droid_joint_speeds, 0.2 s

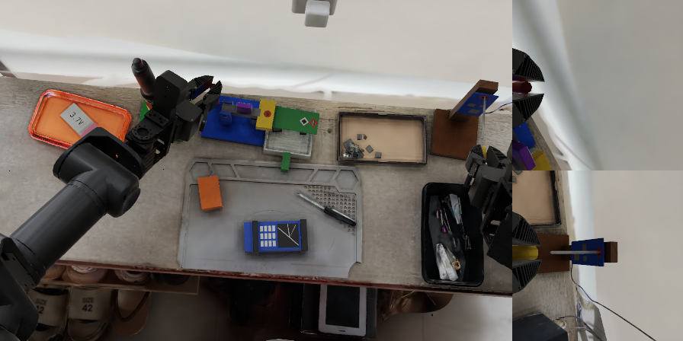R joints -28 -78 60 -123 -96 6 -48, 456 -344 188, 71 -10 -70, -15 -99 0, 15. L joints -42 41 -68 -73 56 5 1, 608 152 99, 74 -46 -50, -53 -85 0, 13. Camera 155 48 1155, 26 1 -97, 4 -100 0

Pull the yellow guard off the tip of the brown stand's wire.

[-0.01, 0.00, 0.00, 0.00, -0.01, 0.02, 0.00, 1.00, 0.01, -0.05, -0.01, 0.11, -0.03, -0.06, -0.04, 1.00]
